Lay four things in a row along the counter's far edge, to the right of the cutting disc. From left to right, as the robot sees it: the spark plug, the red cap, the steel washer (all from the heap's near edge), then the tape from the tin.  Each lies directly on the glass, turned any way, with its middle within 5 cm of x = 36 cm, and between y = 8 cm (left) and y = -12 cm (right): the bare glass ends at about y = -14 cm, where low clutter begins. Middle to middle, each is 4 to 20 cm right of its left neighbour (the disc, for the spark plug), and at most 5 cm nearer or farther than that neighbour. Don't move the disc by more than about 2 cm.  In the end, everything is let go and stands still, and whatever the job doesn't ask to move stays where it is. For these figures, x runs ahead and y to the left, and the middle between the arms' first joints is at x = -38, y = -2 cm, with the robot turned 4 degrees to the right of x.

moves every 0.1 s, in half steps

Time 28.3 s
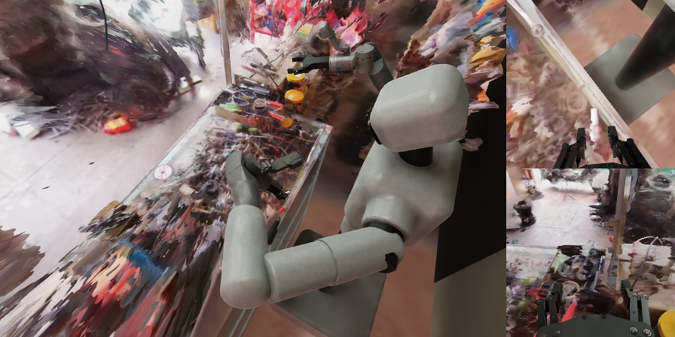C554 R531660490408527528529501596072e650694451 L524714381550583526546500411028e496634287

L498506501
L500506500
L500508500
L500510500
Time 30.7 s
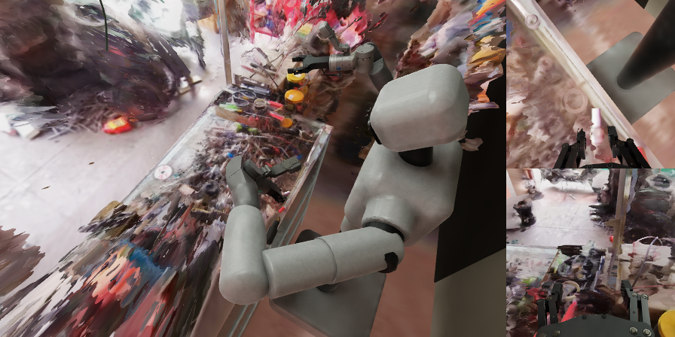C554 R531660490408527528529501596072e650694451 L524720381549583526546500411027e496635289

L499510498
L500500500
hold
hold
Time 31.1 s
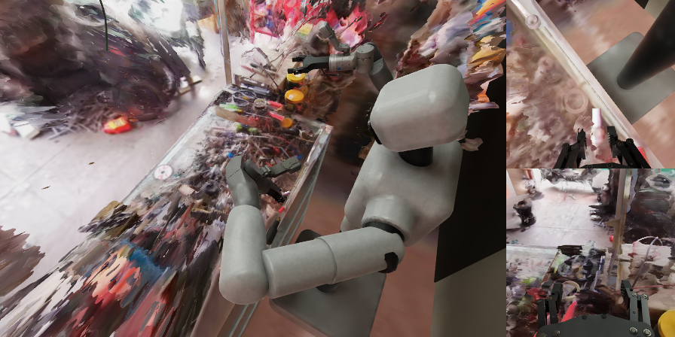C554 R531660490408527528529501596072e650694451 L524720381550583526546500411027e496635289

hold
L500502500500500500473
L500502500500500500473
L500502500500500500484
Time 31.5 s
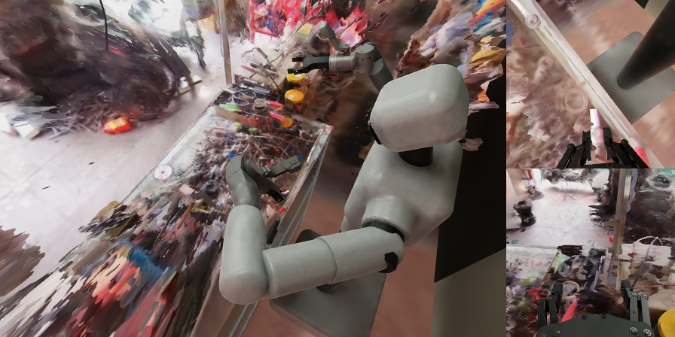C554 R531660490408527528529501596072e650694451 L524720381549583526546500411015e496635289

L500502500500500500486
L500502500500500500486
L500500500500500500486
L498484501
L498468501
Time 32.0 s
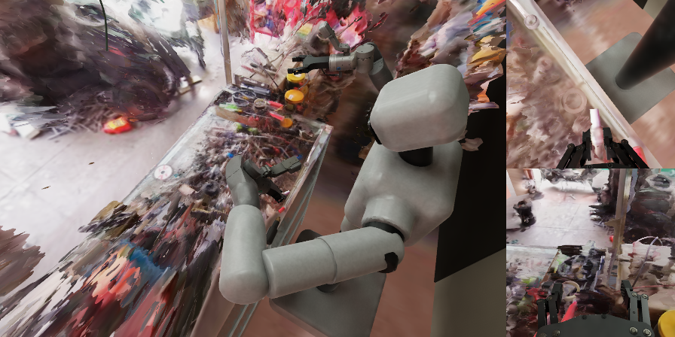C554 R531660490408527528529501596072e650694451 L524718381550583525546499411015e496634289

L486432508503494501490
L476408511503488501490
L437418527504472502490
L403438539502456503490
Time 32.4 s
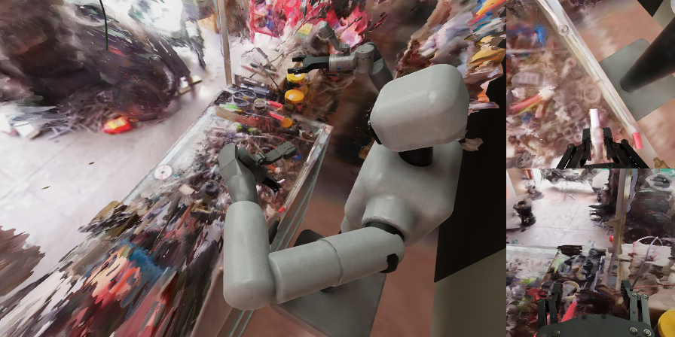C554 R531660490408527528529501596072e650694451 L516704384546583532559499419015e498630286

L382468544501446502490
L380484548503446501490
L381498545502444499490
L381498545500444500490
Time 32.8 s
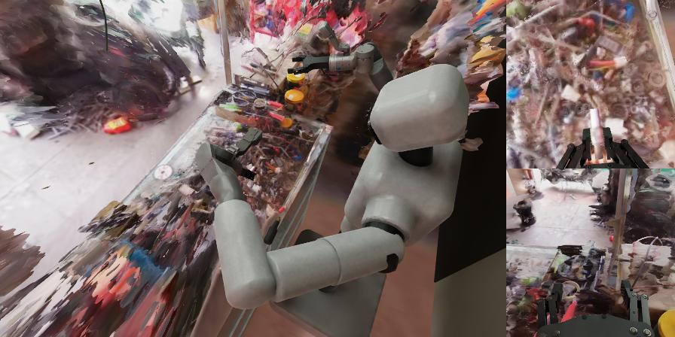C554 R531660490408527528529501596072e650694451 L492702393529583548586500448015e497630288

L381498542500446500490
L382496544501446502490
L382498544500446500490
L382498544500446500490
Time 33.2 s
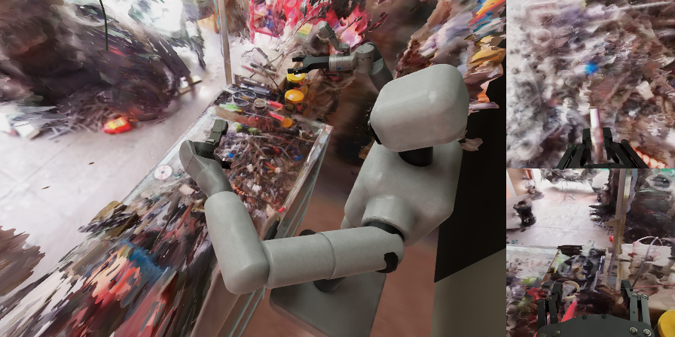C554 R531660490408527528529501596072e650694451 L467701402508583555599500486015e495633295

L381498545501444502490
L382498544503444501490
L385498545502446499490
L382498544500446500490
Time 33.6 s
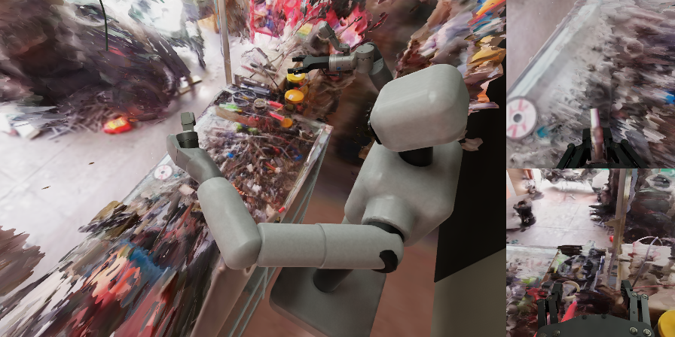C554 R531660490408527528529501596072e650694451 L443701411485583554597501526015e493637308

L385510545500446500490
L388522543502448499490
L417554531502462499490
L443578521502472499490
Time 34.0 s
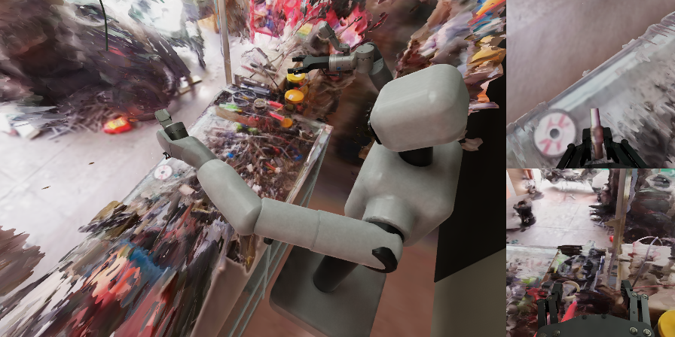C554 R531660490408527528529501596072e650694451 L423708418469583547584501554015e495644327

L471574510499484498490
L489552504500494500490
L494522501
L496508498
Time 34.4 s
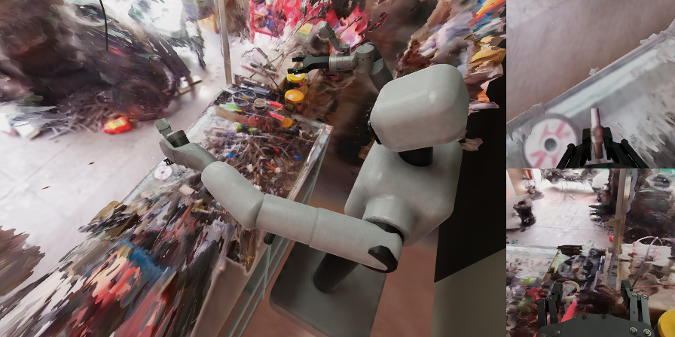C554 R531660490408527528529501596072e650694451 L421718419467583545581501558015e497650333

L496498498
L497496499
L497496499
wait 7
L501502502
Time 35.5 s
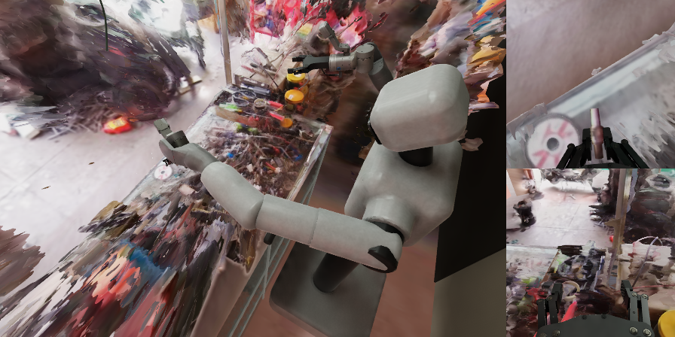C554 R531660490408527528529501596072e650694451 L421717419467583545581501558015e497650333

L501506502
L500508500
L500510500
L500510500
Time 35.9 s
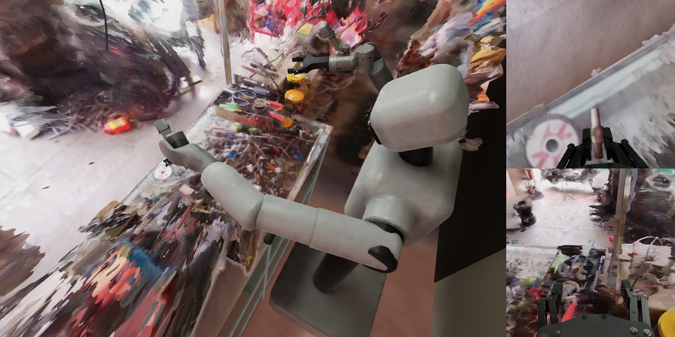C554 R531660490408527528529501596072e650694451 L421718419467582546581500558015e497651333

L502510499
L501510497
L499510498
L499510498
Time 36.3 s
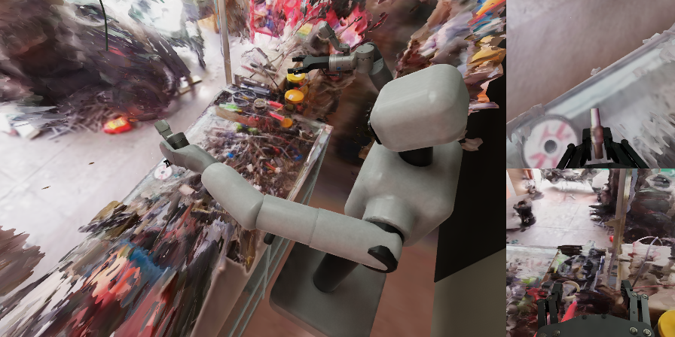C554 R531660490408527528529501596072e650694451 L421719419467582546581500558015e497651333

L499510498
L502510499
L502512499
L502510499
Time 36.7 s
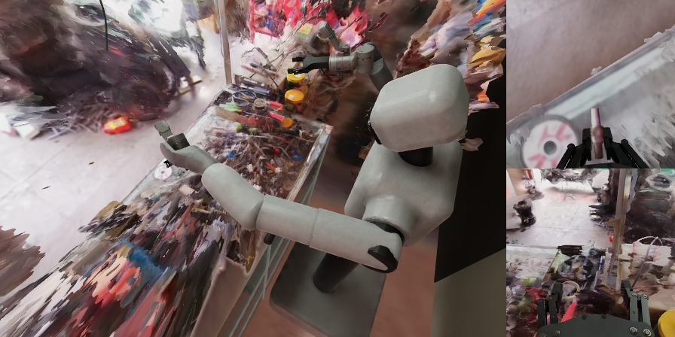C554 R531660490408527528529501596072e650694451 L420720419466582546581501558015e497652333

L502512499
L501514497
L500500500500500500490
L500500500
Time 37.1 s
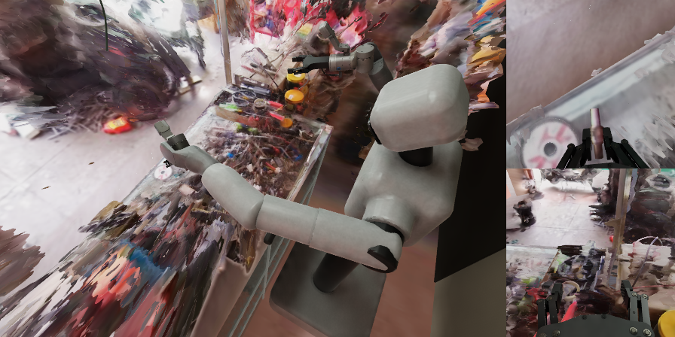C554 R531660490408527528529501596072e650694451 L420720419466582546581500558015e497652333

hold
hold
L501502497500500500514
L502502499500500500513
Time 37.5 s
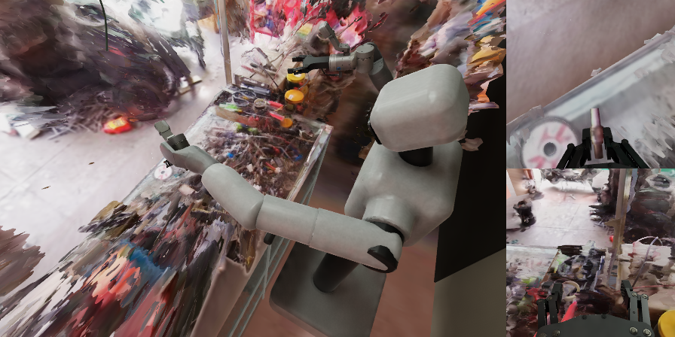C554 R531660490408527528529501596072e650694451 L420720419466582546581500558020e497652333

L500502500500500500511
hold
hold
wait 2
L502484499
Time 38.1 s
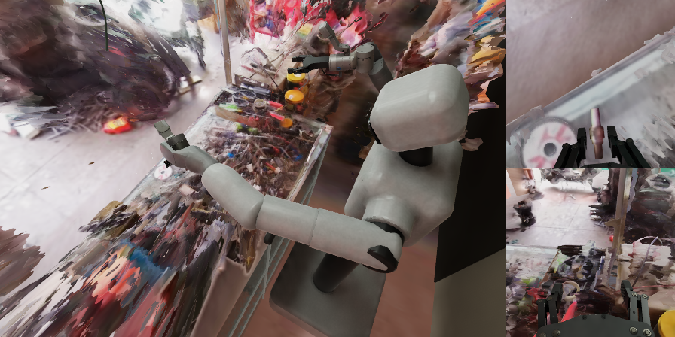C554 R531660490408527528529501596072e650694451 L420720419466582546581501558027e497651333

L503466498
L512430493500506500500
L524406489500512500500
L559416471503528501500
